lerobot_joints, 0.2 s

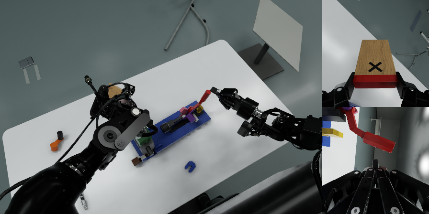R joints 1 -32 51 92 129 7 -20, 421 -207 140, 91 41 -9, 5 9 99, 0. L joints -87 25 6 -85 11 26 44, 519 130 181, 65 -7 -75, 50 -71 50, 71. Camera 136 167 847, 40 -20 -89, -45 -89 0
{"right_j1.pos": 0.6, "right_j2.pos": -32.3, "right_j3.pos": 50.6, "right_j4.pos": 92.3, "right_j5.pos": 128.9, "right_j6.pos": 6.8, "right_j7.pos": -20.4, "right_grip.pos": 0, "left_j1.pos": -87.2, "left_j2.pos": 24.6, "left_j3.pos": 6.4, "left_j4.pos": -84.5, "left_j5.pos": 10.9, "left_j6.pos": 26.3, "left_j7.pos": 44.1, "left_grip.pos": 81}

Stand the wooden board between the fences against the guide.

{"right_j1.pos": 0.6, "right_j2.pos": -32.3, "right_j3.pos": 50.6, "right_j4.pos": 92.3, "right_j5.pos": 128.9, "right_j6.pos": 6.8, "right_j7.pos": -20.4, "right_grip.pos": 0, "left_j1.pos": -89.1, "left_j2.pos": 23.8, "left_j3.pos": 3.6, "left_j4.pos": -83.2, "left_j5.pos": 1.5, "left_j6.pos": 26.8, "left_j7.pos": 44.5, "left_grip.pos": 34}
